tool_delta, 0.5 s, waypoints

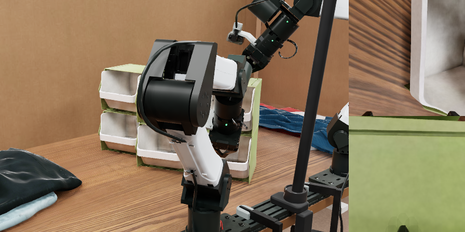R 172 221 1179, -61 77 20, 30 -1 95, 0. L 120 359 1007, 5 79 61, 24 -60 76, 44. Camera 489, 0 27 96, 100 0 0

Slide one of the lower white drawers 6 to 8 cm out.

R481499517501493500500 L502503551499500500497
